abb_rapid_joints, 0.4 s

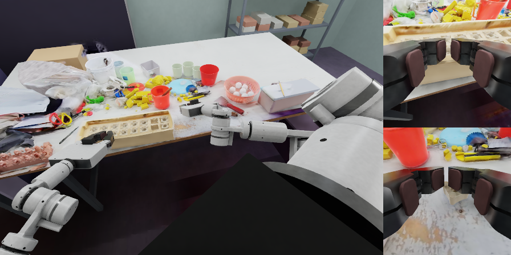R joints 110 -58 46 99 -14 -67 -106, 676 -563 67, 77 -26 -58, -38 -92 -8, 15. L joints -115 -97 147 -74 2 35 -25, 750 -120 103, 63 -61 -47, -70 -72 1, 22. Torso joints 328. Base. Head -42 48. Camera 45 -42 785, 50 -45 -74, -67 -74 -1
T_ROB_R: MoveAbsJ [110.0,-57.9,45.5,99.2,-13.6,-67.4,-105.5], vmax, fine, tool0;
T_ROB_R: g_MoveTo 14.5;
T_ROB_L: MoveAbsJ [-115.2,-97.3,147.5,-74.2,2.4,34.5,-25.0], vmax, fine, tool0;
T_ROB_L: g_MoveTo 22.0;
Set_torso [327.7];
Set_base [0.0,0.0,0.0];
Set_head [-42.1,47.9];

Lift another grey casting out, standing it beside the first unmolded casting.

T_ROB_R: MoveAbsJ [109.4,-58.7,46.2,98.6,-14.3,-66.9,-105.9], vmax, fine, tool0;
T_ROB_R: g_MoveTo 14.0;
T_ROB_L: g_MoveTo 21.5;
